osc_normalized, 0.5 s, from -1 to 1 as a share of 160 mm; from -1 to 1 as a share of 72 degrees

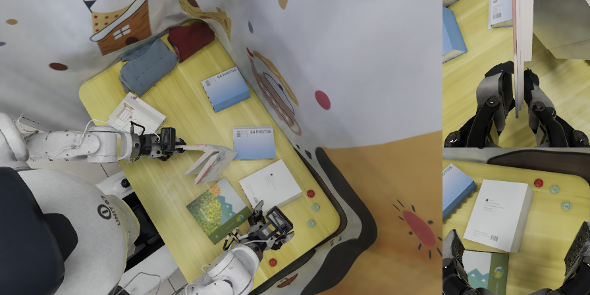R 454 -244 201, 80 13 -59, 16 -99 0, 120. L 322 103 159, 73 -39 -56, -53 -84 -11, 7. Camera 348 -95 1086, 9 13 -99, 84 -54 0

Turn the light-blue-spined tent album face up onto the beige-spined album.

[0.000, 0.000, 0.000, 0.000, 0.000, 0.000, -1.00, -0.180, 0.362, 0.014, -0.215, 0.112, 0.147, 1.00]
